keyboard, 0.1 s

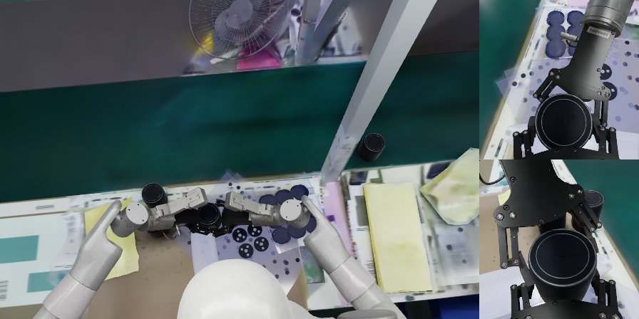R -102 1191 328, -91 41 8, 8 0 100, 70. L -118 1159 326, 66 71 25, 35 0 -94, 70. Camera 1293, -2 92 40, 100 2 0

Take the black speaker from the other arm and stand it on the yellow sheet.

R> r1 L> x11
